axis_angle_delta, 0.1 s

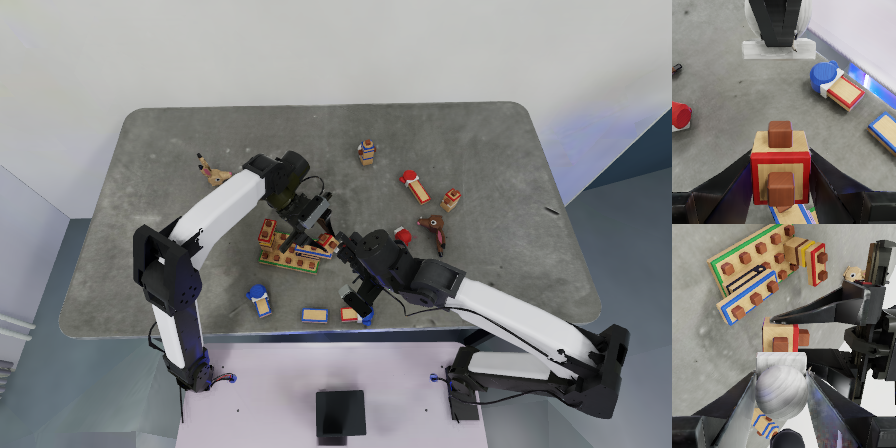R 226 -34 218, 56 47 -68, 34 62 70, 31. L 270 6 165, -33 -62 -72, -77 62 -18, 31. Camera -90 -9 918, 48 0 -88, 0 -100 0

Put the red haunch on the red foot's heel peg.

right position: 0.6 0.6 -0.8; rotation: 0.46 -0.25 0.85 0.6; gripper: 0.0
left position: -0.2 -0.1 0.4; rotation: -0.81 0.11 -0.58 0.9; gripper: 0.0
